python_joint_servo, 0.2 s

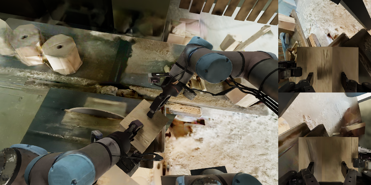R joints 87 -92 120 -84 -62 -53, 301 -108 181, -45 49 -75, -51 55 66, 63. L joints -5 -110 150 -161 -61 -128, 230 -31 184, 45 -49 -75, -51 55 -66, 62. Camera 89 4 746, 48 -10 -87, -10 -99 6
right.servo_j([1.518, -1.614, 2.086, -1.469, -1.090, -0.931])
right.gripper.move(0.063)
left.servo_j([-0.089, -1.916, 2.623, -2.817, -1.069, -2.241])
left.gripper.move(0.062)

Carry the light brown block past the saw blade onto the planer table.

right.servo_j([1.565, -1.800, 2.216, -1.559, -0.949, -0.646])
right.gripper.move(0.062)
left.servo_j([-0.008, -2.206, 2.699, -2.725, -1.241, -1.960])
